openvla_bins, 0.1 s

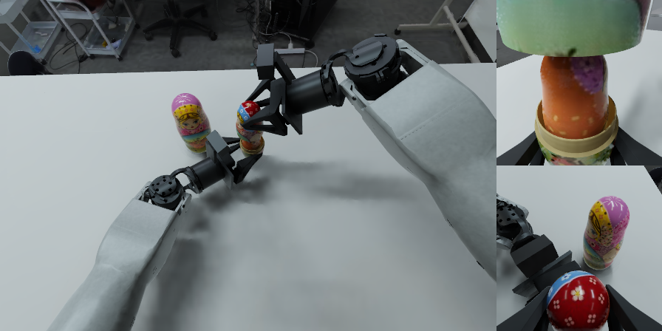R 2 -94 456, -83 18 53, 7 -90 43, 44. L 7 -40 570, 82 -47 34, 57 74 -36, 49. Camera 559, -3 -44 -90

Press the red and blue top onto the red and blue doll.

128 131 133 128 128 128 0 128 128 128 128 128 128 16
